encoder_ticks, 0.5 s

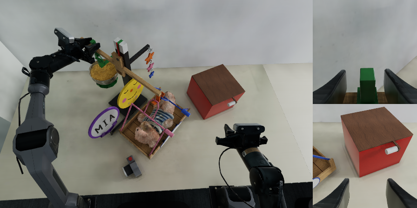R joints -1 32 -32 1 36 -1, 219 -304 278, 84 -6 -54, -6 -100 1, 40. L joints 8 117 -114 -80 52 84, 582 209 368, 71 -68 -17, -69 -72 1, 40. Camera -3 4 895, 48 -5 -88, -7 -100 2
2040,2411,1683,2059,2458,2039,40,2136,3383,753,1140,2643,3004,40

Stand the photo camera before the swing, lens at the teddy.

2229,2368,1740,1993,2460,1901,66,2196,3209,970,1197,2645,2980,40
